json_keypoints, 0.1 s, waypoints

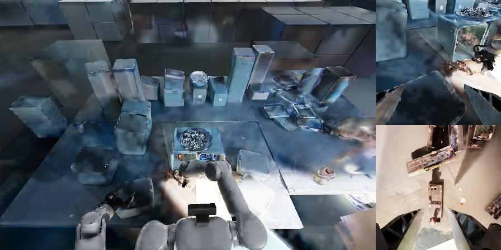R 412 44 32, 0 0 -100, 86 -51 0, 30. L 254 405 325, 77 -30 -56, -36 -93 0, 83. Camera -112 60 1269, 69 -3 -72, -5 -100 -1
{"right": {"points": [412.1, 44.0, 151.9, 390.7, 56.6, 31.8, 434.0, 30.6, 32.0]}, "left": {"points": [160.9, 440.7, 392.5, 235.2, 357.2, 325.1, 272.0, 453.0, 325.1]}}

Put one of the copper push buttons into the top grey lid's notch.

{"right": {"points": [411.7, 44.5, 145.8, 390.4, 57.9, 25.8, 432.8, 31.9, 25.7]}}
